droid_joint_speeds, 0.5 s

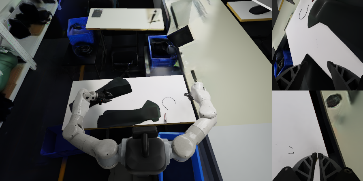R joints -3 -37 -28 -47 121 54 -11, 513 -492 50, 20 -6 -98, -28 -96 0, 5. L joints 27 -31 -25 -68 -9 -47 -58, 517 247 162, 23 -70 -68, -60 45 -66, 40. Camera -155 39 1271, 55 -1 -83, -6 -100 -2

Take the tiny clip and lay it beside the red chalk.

[0.00, 0.00, 0.00, 0.00, 0.00, 0.00, 0.00, 0.98, -0.13, -0.26, 0.05, -0.20, -0.42, -0.25, 0.28, 0.51]
